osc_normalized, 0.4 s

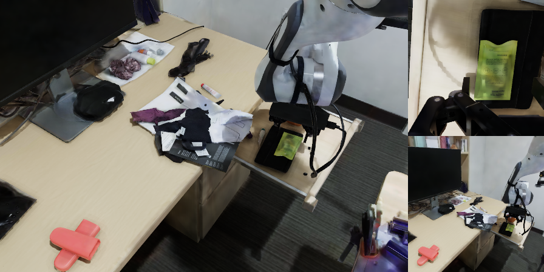R 384 -371 -1, 1 0 -100, 99 13 1, 75. Camera 238 341 763, 35 -57 -75, -85 -52 0

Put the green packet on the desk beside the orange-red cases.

[-0.001, 0.000, -0.004, 0.000, 0.000, 0.000, -0.73]
